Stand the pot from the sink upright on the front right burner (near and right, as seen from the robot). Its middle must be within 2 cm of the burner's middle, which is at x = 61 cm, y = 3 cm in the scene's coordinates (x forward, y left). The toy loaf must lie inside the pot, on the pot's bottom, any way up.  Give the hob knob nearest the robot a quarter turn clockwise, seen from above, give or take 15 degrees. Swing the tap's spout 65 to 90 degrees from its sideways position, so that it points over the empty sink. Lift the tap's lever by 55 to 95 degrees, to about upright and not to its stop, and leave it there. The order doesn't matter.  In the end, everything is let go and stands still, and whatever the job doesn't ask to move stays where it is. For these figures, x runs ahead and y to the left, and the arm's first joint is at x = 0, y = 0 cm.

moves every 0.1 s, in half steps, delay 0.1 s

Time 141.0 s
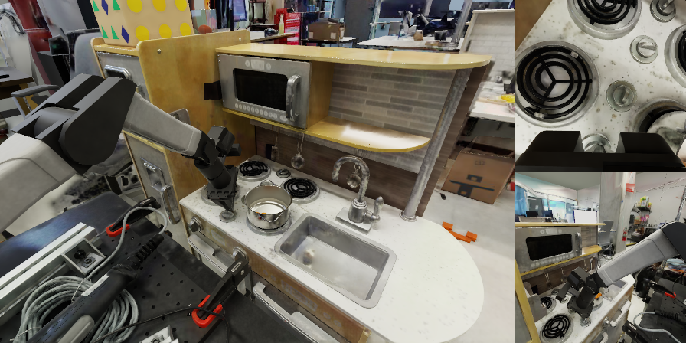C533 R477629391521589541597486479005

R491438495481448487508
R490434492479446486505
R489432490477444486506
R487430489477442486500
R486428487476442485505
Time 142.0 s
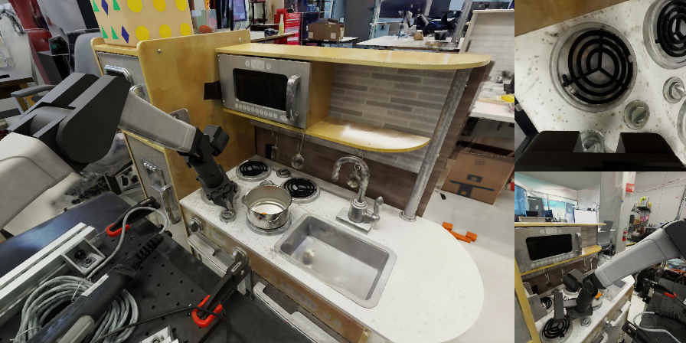C533 R476628392515592537586470541011

R483410475470444488506
R484410473470446488505
R486410472471446486506
R495408490479444482500
R496400505486442480505
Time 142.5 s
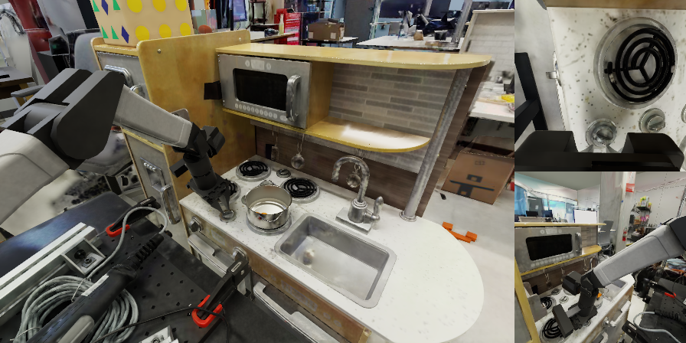C533 R474627386508597524567477570018

R497396514490442480500
R498398518496456482500
R501402522501470485500
R503408522504484489500
R504412520505490491500
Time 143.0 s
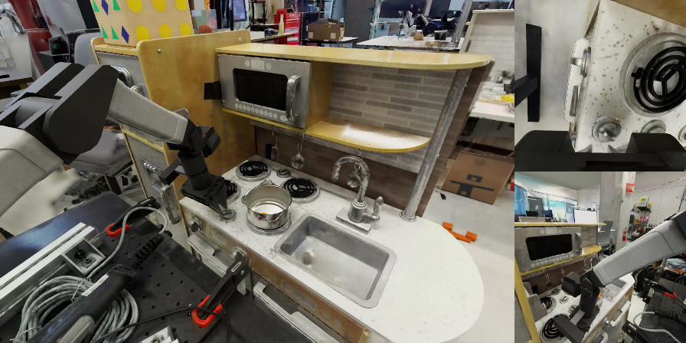C533 R472625385508598518546481586021

R504412520507492492500
R503412522509494493500
R504416525509496493500
R505430523511498493500
R505452517508498496500
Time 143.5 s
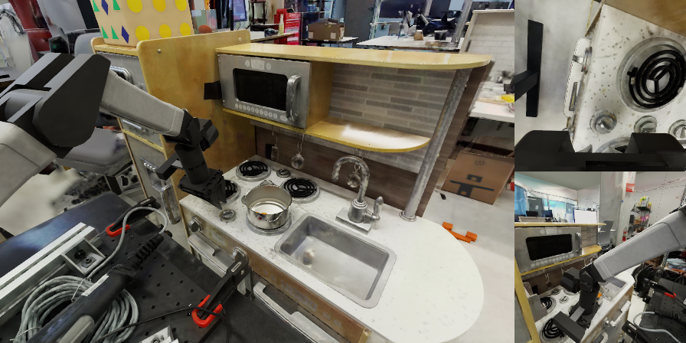C533 R472618386510598518543479588021

R504476508
hold
R502508494
R501508496
R501508496
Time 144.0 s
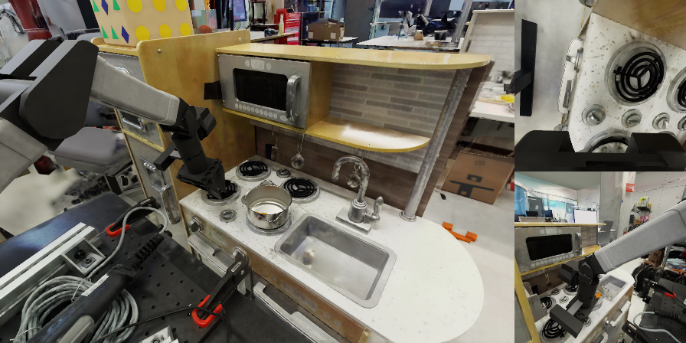C533 R473613388511597521542476588021

R501508498
R501508498
R498508499
R498508499
R498508499
R500506500
R500514500496488499500
R502522501493474495500
R502528501491464495506
R501534498489462496506
R499538496489466496500
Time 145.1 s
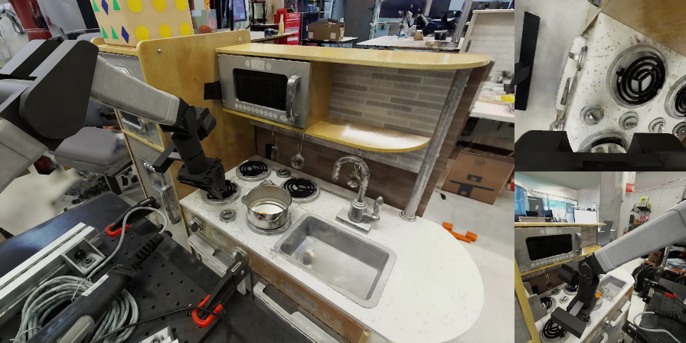C533 R473612389511597521531476592025

R498544493488466498500
R499552489486464497500
R498554487485468499500
R497552484487478500500
R500544483490488503500
